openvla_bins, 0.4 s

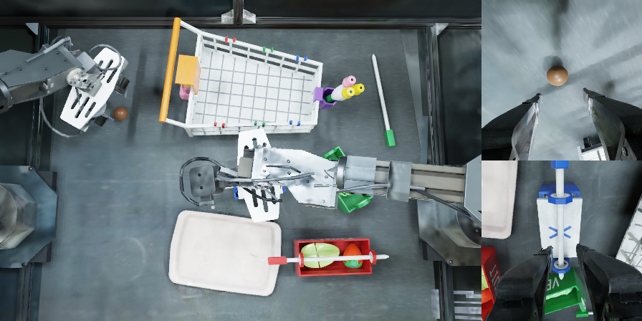R 35 35 757, -1 13 99, -14 -98 13, 23. L -255 -110 813, 0 13 99, 49 -86 11, 44. Camera 862, 1 -14 -99

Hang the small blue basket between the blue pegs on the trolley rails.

128 128 128 128 128 128 91 127 128 129 128 128 128 185
